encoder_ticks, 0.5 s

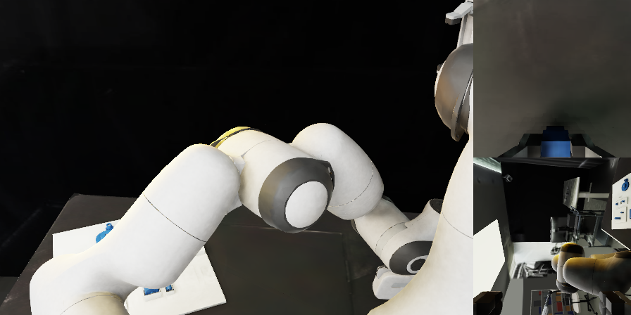R joints 7 6 -44 -95 67 32 17, 401 -310 615, -40 91 -11, 4 -10 -99, 78. L joints -52 49 -11 -93 13 140 -24, 315 -348 33, -2 2 -100, -1 -100 -2, 20. Camera -387 31 880, 84 3 -54, 4 -100 0
2129,2112,1547,966,2813,2416,2246,78,1455,2607,1923,986,2190,3639,1777,20

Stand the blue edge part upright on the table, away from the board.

2129,2112,1547,966,2813,2416,2246,78,1453,2621,1926,992,2194,3656,1775,10
